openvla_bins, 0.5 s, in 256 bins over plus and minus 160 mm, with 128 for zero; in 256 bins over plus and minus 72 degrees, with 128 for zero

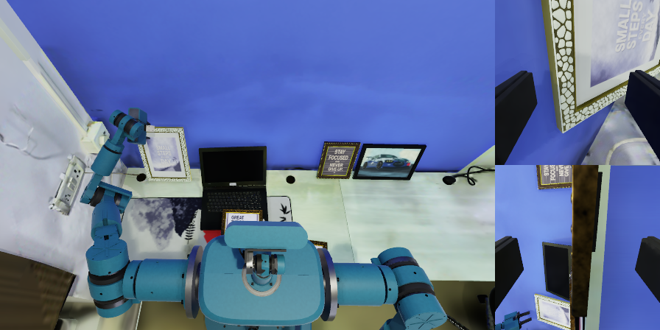R 249 592 1183, 13 -84 52, 0 53 85, 72. L -463 -156 1223, -2 3 100, -3 100 -3, 57. Camera 1328, 1 -53 -85

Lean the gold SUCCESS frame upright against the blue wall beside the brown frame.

132 98 147 130 129 128 129 128 128 128 128 128 128 205
